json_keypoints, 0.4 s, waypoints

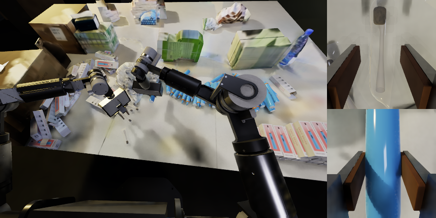R 679 -76 83, 37 -6 -93, -17 -98 0, 28. L 565 91 39, -11 -14 -98, -76 65 -1, 33. Base. Head 0 46. Camera 208 -177 686, 52 5 -85, 2 -100 -5
{"right": {"points": [634.7, -68.6, 194.1, 682.8, -52.5, 82.8, 674.6, -99.6, 82.7]}, "left": {"points": [578.1, 107.1, 157.2, 544.8, 108.3, 38.8, 585.2, 73.4, 39.2]}, "base": [0.0, 0.0, 0.000], "head": [0.000, 0.797]}

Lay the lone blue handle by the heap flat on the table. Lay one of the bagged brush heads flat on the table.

{"right": {"points": [634.8, -68.6, 194.0, 680.4, -66.3, 82.5, 676.9, -86.0, 82.5]}, "left": {"points": [576.0, 105.5, 140.8, 542.7, 106.7, 22.5, 583.0, 71.8, 22.8]}, "base": [-0.1, 0.0, 0.000]}
